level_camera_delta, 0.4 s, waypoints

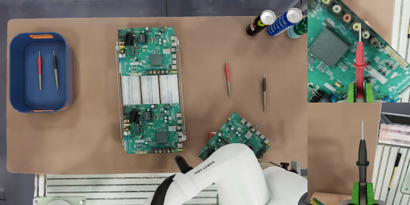R 506 674 -203, -4 100 5, 12 5 -99, 10. L 277 718 -170, 0 100 0, 1 0 -100, 11. Camera 846, 1 100 4, 100 -1 0

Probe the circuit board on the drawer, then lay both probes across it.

R507499499496511494490 L500510499500500500489
